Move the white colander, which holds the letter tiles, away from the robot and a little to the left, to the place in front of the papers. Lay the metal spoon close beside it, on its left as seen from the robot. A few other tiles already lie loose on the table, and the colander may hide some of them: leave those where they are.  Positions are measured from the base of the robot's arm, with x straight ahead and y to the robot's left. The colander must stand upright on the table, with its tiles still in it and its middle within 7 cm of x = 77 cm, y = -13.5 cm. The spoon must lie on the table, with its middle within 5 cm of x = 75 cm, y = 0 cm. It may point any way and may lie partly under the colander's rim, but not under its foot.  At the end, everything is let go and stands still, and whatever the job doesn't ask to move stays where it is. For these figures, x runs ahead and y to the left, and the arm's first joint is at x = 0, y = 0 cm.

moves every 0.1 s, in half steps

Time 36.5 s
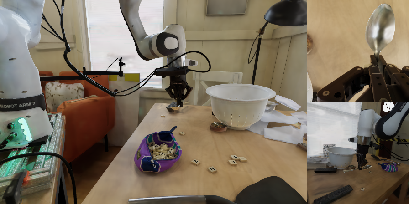C515 R532554441512599495415513552008e444418398

R561500567483518489492
R563502566483518489492
R565502566483518489492
R573508562482518488492
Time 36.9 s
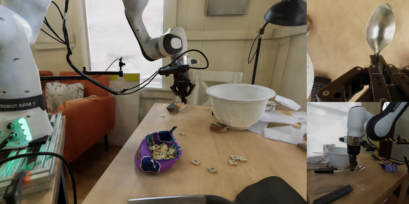C515 R539554453516598491420519558008e447423405

R581512555483520486492
R583516547483518486492
R578536527483516489492
R569548510486512492492
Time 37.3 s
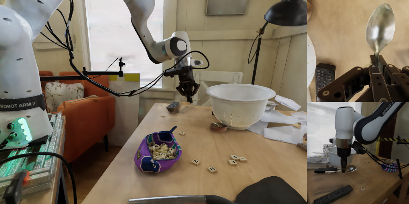C515 R549557461520597486426524562008e452432412

R557552497488508493492
R544550490488506496492
R534542486488504496492
R526532487489504494492
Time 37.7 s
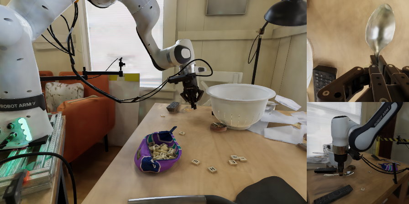C515 R554565461520597485427525564008e456440415

R520524488489502494492
R517518488491502495492
R516510490491502495492
R515510491492502494492
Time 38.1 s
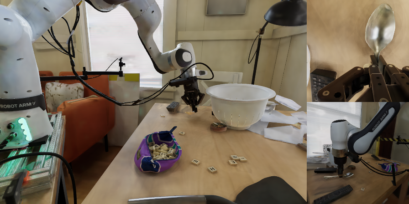C515 R555568460520597484427525564008e457443416

R514512488492502494492
R514514488492502494492
R513512490492502494492
R512506492492502494492
